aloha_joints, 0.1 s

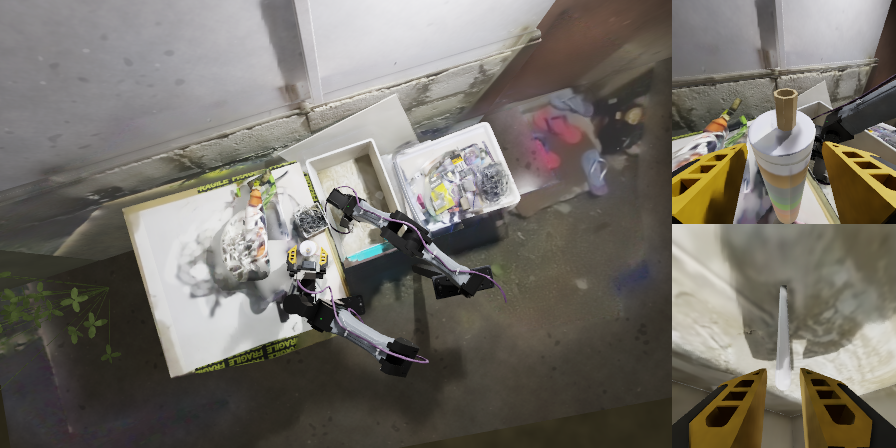R joints 45 159 107 -35 16 -105, 370 73 -164, 22 -16 -96, 52 85 -2, 27. L joints 52 27 5 3 66 18, 223 270 179, 96 -26 -13, -27 -96 -2, 71. Camera 227 183 1367, 5 -1 -100, -20 -98 0
[0.909, 0.468, 0.094, 0.057, 1.155, 0.309, 0.77, 0.777, 2.780, 1.867, -0.607, 0.272, -1.825, 0.30]

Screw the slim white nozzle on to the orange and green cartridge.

[0.898, 0.489, 0.084, 0.093, 1.126, 0.292, 0.75, 0.766, 2.804, 1.874, -0.588, 0.268, -1.809, 0.28]
